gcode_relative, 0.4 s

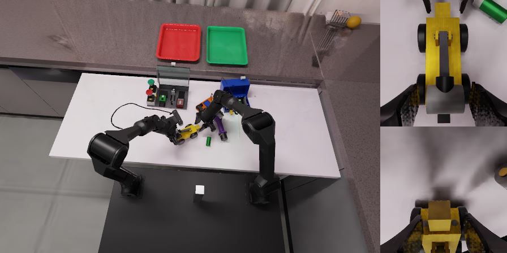R 311 -8 46, -25 40 -88, -86 -52 1, 41. L 249 104 85, 25 -43 -87, -86 -51 0, 51. Camera -179 37 995, 46 0 -89, 5 -100 2

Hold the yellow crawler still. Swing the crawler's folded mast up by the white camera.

T1 G91 G1 X-3.4 Y5.6 Z-8.2 A0.0 B0.0 C0.0 S40.5
T2 G91 G1 X0.0 Y0.0 Z0.0 A0.0 B0.0 C0.0 S52.3
